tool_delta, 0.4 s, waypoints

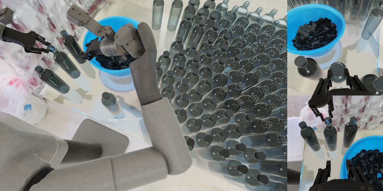R -221 496 361, -74 59 33, 41 0 91, 34. L -408 548 411, 80 60 -2, -3 0 -100, 27. Camera 788, 0 94 34, 100 0 0

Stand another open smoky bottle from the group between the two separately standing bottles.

R500500500500500500501 L506501511499487500485
